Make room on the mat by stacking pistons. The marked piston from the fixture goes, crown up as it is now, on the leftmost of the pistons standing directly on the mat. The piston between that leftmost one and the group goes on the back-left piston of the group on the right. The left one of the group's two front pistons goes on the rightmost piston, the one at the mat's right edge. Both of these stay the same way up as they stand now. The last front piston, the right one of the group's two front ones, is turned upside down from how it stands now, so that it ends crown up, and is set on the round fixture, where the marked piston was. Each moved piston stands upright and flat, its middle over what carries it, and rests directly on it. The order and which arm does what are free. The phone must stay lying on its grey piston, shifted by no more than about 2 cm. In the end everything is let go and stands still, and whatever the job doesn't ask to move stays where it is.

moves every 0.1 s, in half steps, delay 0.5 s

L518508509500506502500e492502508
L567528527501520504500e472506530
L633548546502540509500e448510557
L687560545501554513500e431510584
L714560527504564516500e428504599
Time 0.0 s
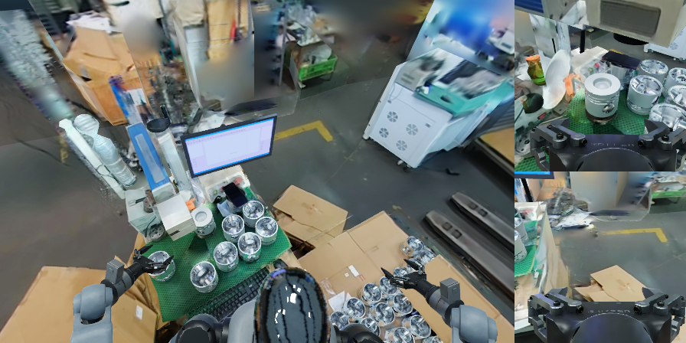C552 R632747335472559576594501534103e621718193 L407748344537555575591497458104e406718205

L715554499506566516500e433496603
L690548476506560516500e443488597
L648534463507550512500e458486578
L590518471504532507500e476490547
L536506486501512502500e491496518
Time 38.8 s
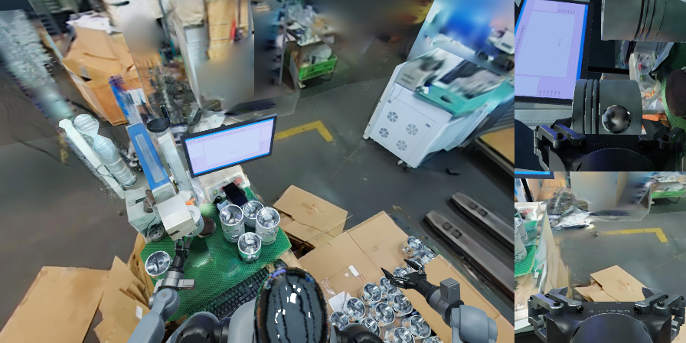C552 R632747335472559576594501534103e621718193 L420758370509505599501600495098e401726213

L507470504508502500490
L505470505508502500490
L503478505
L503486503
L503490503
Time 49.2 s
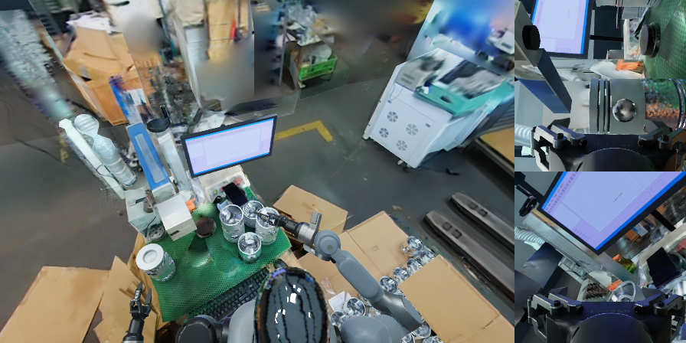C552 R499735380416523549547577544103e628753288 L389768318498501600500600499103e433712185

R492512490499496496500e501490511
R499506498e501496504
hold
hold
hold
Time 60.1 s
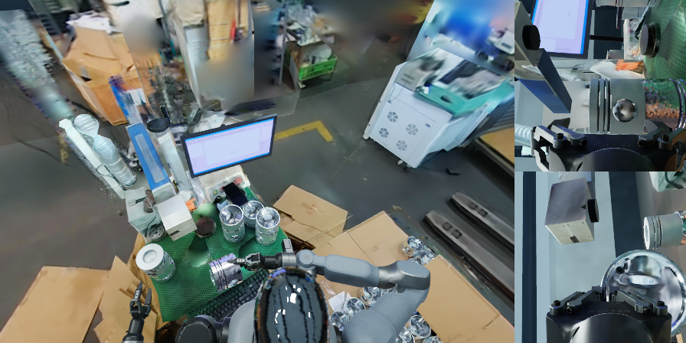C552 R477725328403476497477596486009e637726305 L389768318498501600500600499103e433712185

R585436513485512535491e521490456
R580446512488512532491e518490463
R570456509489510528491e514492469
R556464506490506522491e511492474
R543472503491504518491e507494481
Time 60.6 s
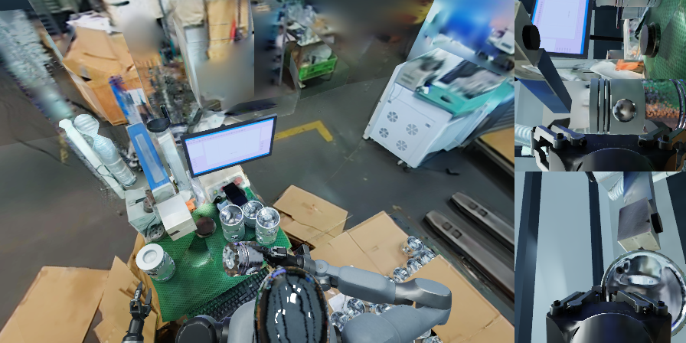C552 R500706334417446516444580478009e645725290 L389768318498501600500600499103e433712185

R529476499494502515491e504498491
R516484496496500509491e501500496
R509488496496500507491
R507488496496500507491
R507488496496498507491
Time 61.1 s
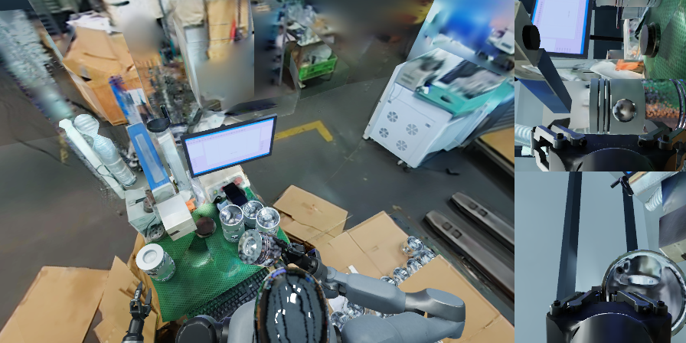C552 R515699338429434526429568480009e649722283 L389768318498501600500600499103e433712185

R507486496496498507491
R507486496496498507491
R505492497499500506491
R502496499
hold
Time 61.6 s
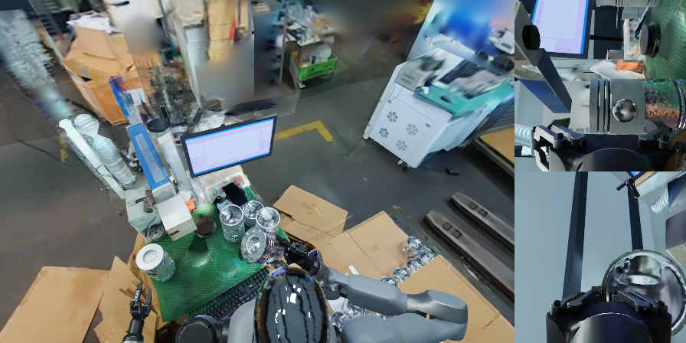C552 R516698338430434527428567480009e650722282 L389768318498501600500600499103e433712185

L515498512502504499500e493504504
L557490545510514494500e473520516
L614474589520530486500e448542534
L667450614532544479500e427560554
L710422615539554477500e411570576
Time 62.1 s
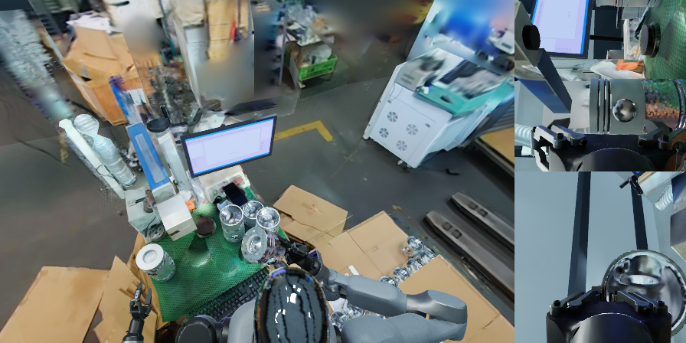C552 R517697337432432528426564479009e649722282 L389768318498501600500600499103e431714186

L734398594541562475500e404568595
L743378559541568475500e401560613
L733368517539570477500e402544626
L712368477536568478500e409526634
L681382445533566484500e419506634
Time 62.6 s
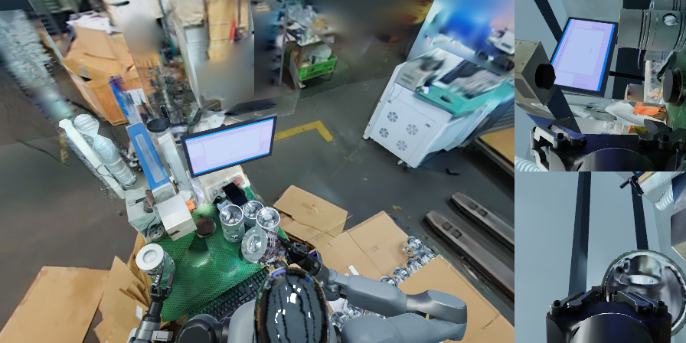C552 R517697337432432528426564479009e649722282 L421759339526480594516597517103e419722197

L645402425528560488500e431488625
L607420418520552493500e444474608
L575440424514542495500e458468586
L548460440509532498500e471472565
L526478463504518499500e484482537
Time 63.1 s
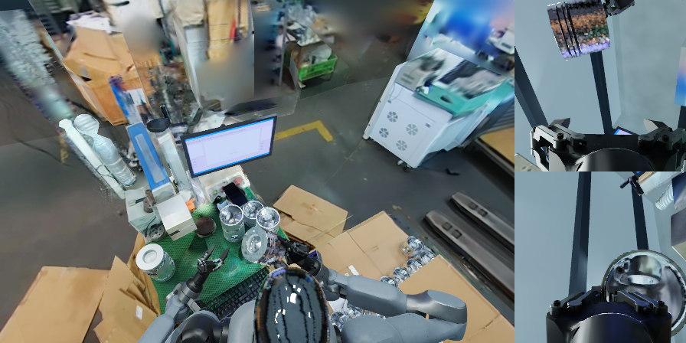C552 R517697337433432528426564479009e649722282 L477728341565444552549583528103e396731226

L510492486502508499500e494494515
L503498497
hold
hold
hold
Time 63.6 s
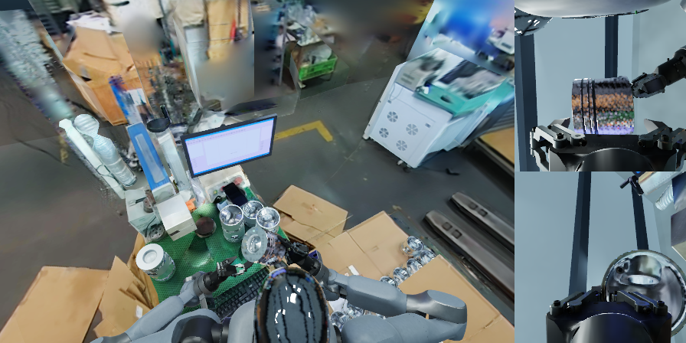C552 R517697337433432528426564479009e649722282 L495714326575437522560578518103e385726246

L503500503
L505496503
L505494505498502500500
L505492505497502497500
L505492505
L505492505499502498500e496498517
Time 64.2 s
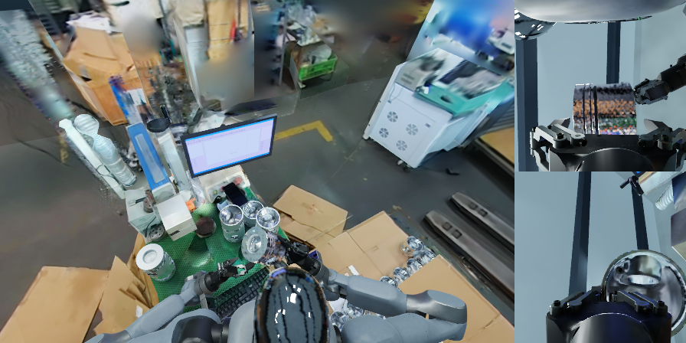C552 R517697337433432528426564479009e649722282 L496714325575437520561577518103e385726248

L505492505499502498500e495496521
L505492505499502498500
L505492505497502497500
L505490505
L505492505499502498500
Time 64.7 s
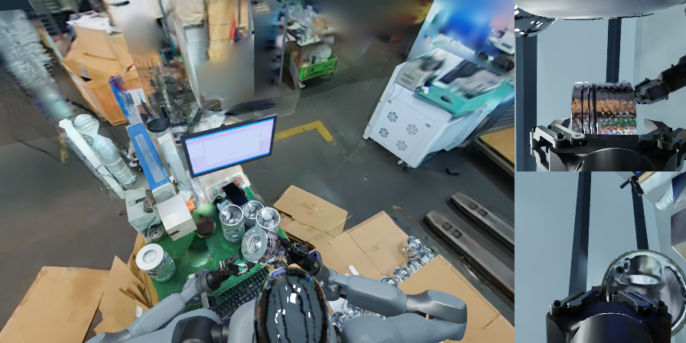C552 R517697337433432528426564479009e649722282 L497712327574436521562577516103e385727249

L505492505e496498517
L505492505499502498500e495494521
L503494503
hold
hold
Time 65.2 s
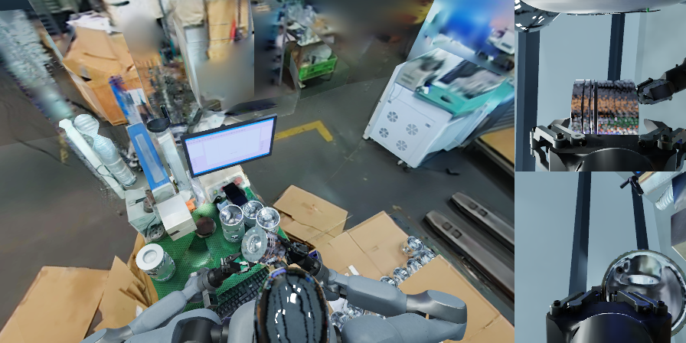C552 R517697337433432528426564479009e649722282 L498711328574435520563576513103e384727252

hold
L500500500498500500460
L500500500498500500460
L500500500500500500460
L500500500500500500460
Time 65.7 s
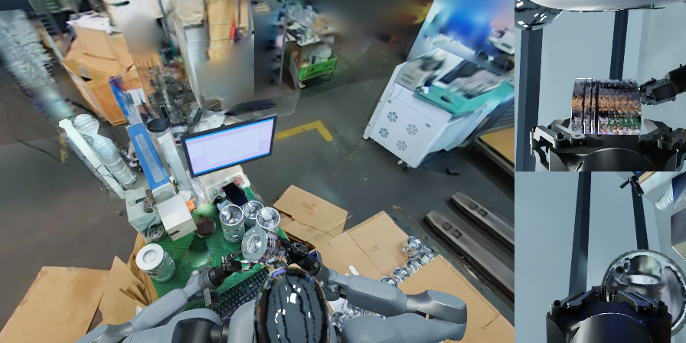C552 R517697337433432528426564479009e649722282 L499710329573435520564576512103e384727254

L500500500500500500460
hold
hold
hold
hold
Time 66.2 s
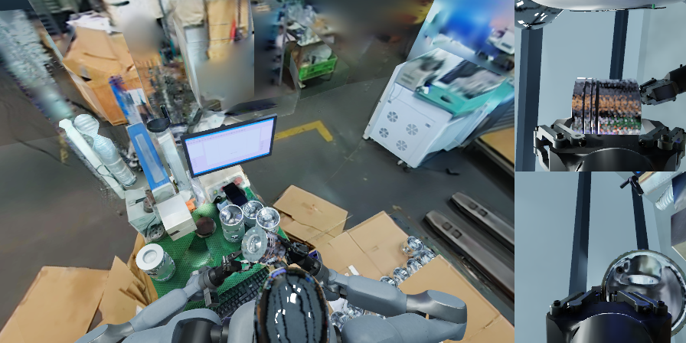C552 R517697337433432528426564479009e649722282 L499710329573435520564576512098e384727254

R500500500500500500529
R500500500500500500529
R500504502500500498523
R494512500499500496507 L498494500
R496512501 L499494498
R496512501 L499494498
R498510501 L500494498
R500508502 L500494498
R500506502 L500494498
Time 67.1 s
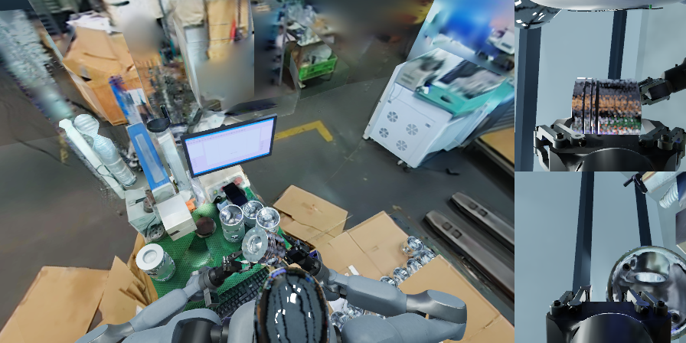C552 R518695337434430528425563479036e649722282 L499711329574436521564576512098e384727254

R500504502 L498494500
R501504502 L498494500
R501502502 L498496500
L498496500
hold
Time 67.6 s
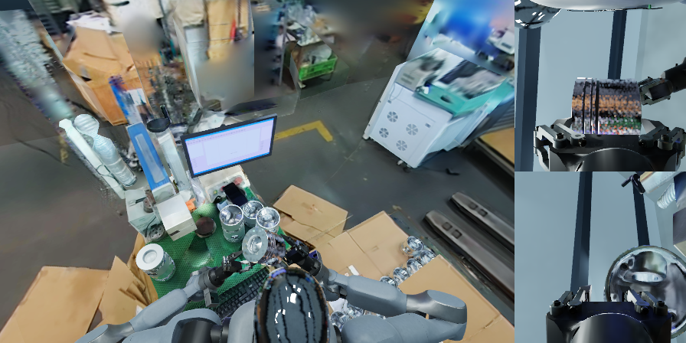C552 R517696337433431528426564479037e649722282 L499711329574436521563576512098e384727254

R512514501e503494497
R542548496e511480482
R576586486e519466468
R596610479497500495500e520458460
R595604474493498494500e518460461
R568572482493500496500e511472472
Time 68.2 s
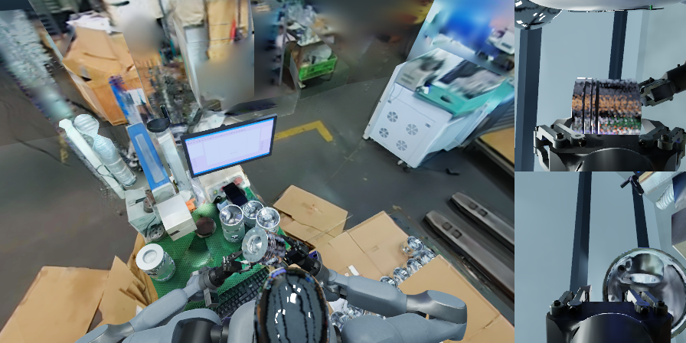C552 R518697337433431528426563479037e650721280 L499710329573435520564576512098e384727254

R528532495e505488489
R504506499
hold
hold
hold
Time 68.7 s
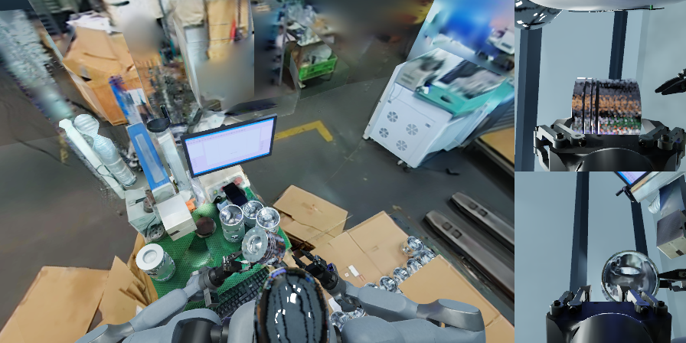C552 R538718331432433529427564476037e654714274 L499710329573435520564576512098e384727254

L497504505500498500490e501504494
L486518521500488502490e510514478
L471544542496476507490e519526451
L452572560493464513490e529532425
L425594570492454516490e540530405
L397614571486446521490e548520390
L371632560481442526490e555504382
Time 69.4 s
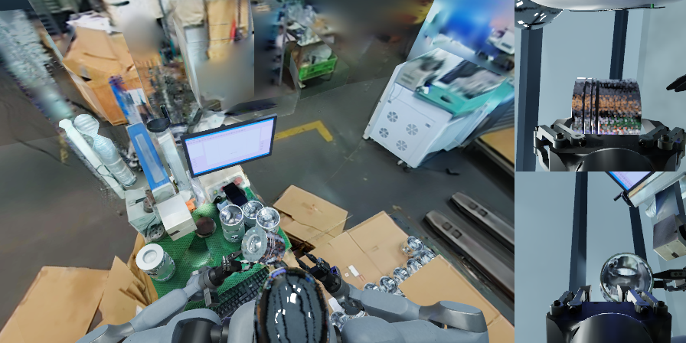C552 R539719331432433529427564476037e654713273 L497710330572434522564575514098e386729250

L352640539478442530490e559488381
L343636516476446531490e558474391
L349618495474454531490e553466406
L374592483479464526490e543464428
L422554482488480515490e524476461
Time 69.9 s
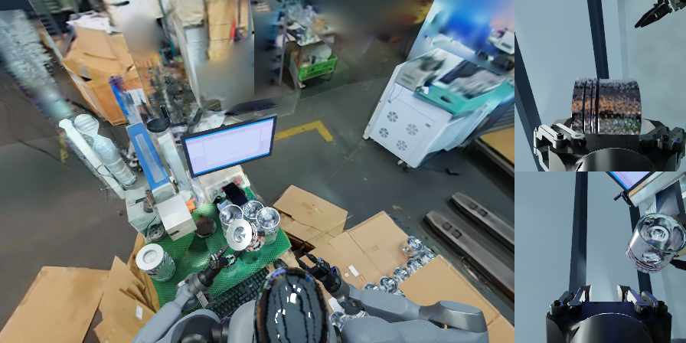C552 R539719331432433529427564476037e654713273 L476733346564448556542586530098e396733229

L469524490494494507490e508490485
L495506497
hold
hold
hold
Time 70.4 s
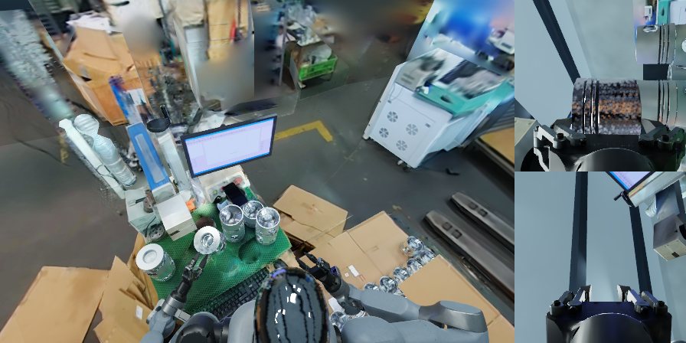C552 R539719331432433529427564476037e654713273 L443758345547473584512596524098e407729208

L497510512498498501490e499506504
L489530543495490505490e498526518
L475554584490482508490e497552536
L462572616483476508490e494568556
L457578631480472507490e493572568
L457574631478474505490e493568577
L462564618479478503490e494560575
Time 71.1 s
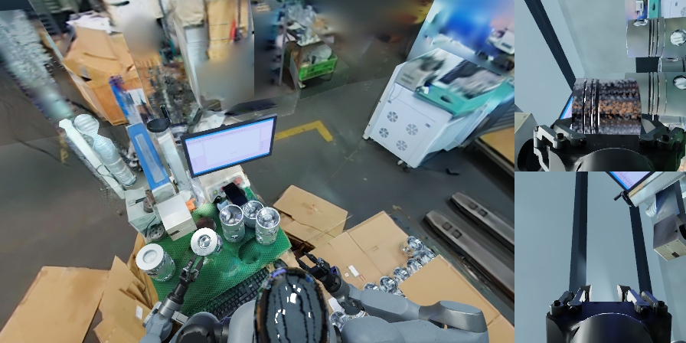C552 R539719331432433529427564476037e654713273 L442761348545477586508597522098e408731210

L468548595483482502490e494544565
L481526559489490501490e496526542
L494506525e497510520
L498496508
L499496506
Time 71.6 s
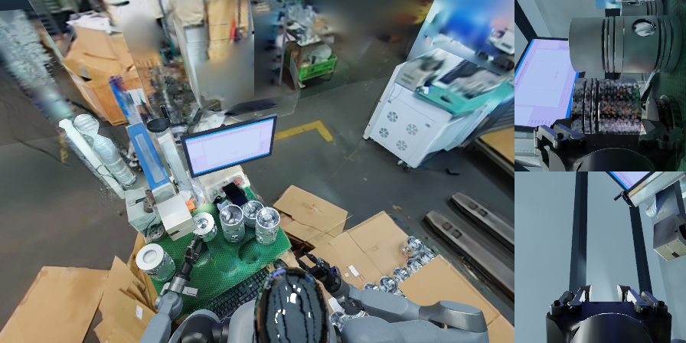C552 R539719331432433529427564476037e654713273 L431782379524498597500600502098e407745222

L499496506
L501496502
hold
hold
L502502500
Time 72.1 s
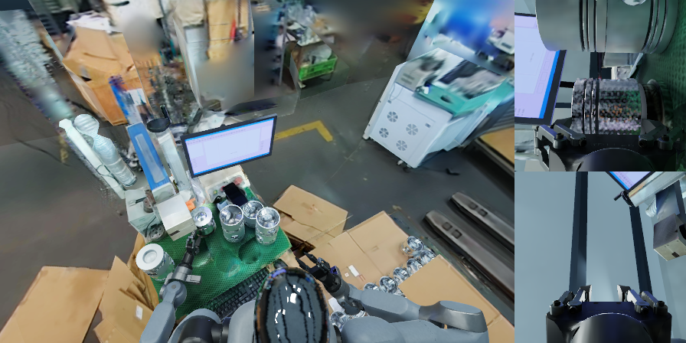C552 R539719331432433529427564476037e654713273 L429785386520503598500600497098e406750229

L500506500
L500508502
L498510501
L500510500
L500510500
L500510500
L500510500
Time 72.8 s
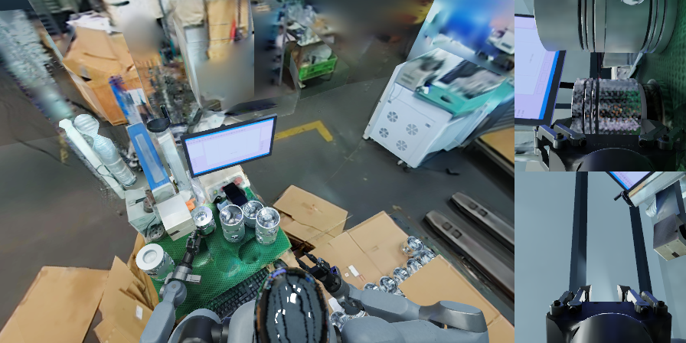C552 R539719331432433529427564476037e654713273 L429786386520503598500600497098e406750229

L500510500
L500508500
L499508498
L499508498
L499508498
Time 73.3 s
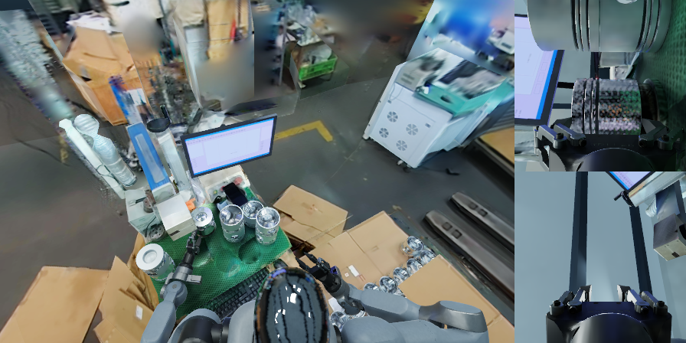C552 R539719331432433529427564476037e654713273 L429788387520502598500600498098e407751230

L500508498
L500506498
L499506498
L500506498
L500506500500498500514
L500506500500498500506
L500504500498500500505
L500506500
L499508498
L499508498
